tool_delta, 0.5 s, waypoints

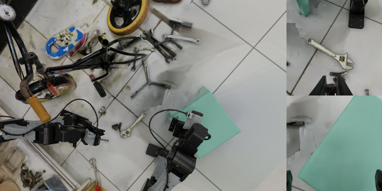R 69 802 -120, 14 90 41, 95 -1 -30, 98. L -344 836 -187, 67 73 -14, -20 0 -98, 13. Camera 1096, -16 99 0, 99 16 0

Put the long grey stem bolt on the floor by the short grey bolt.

R500500500500500500500 L460631649505480485487
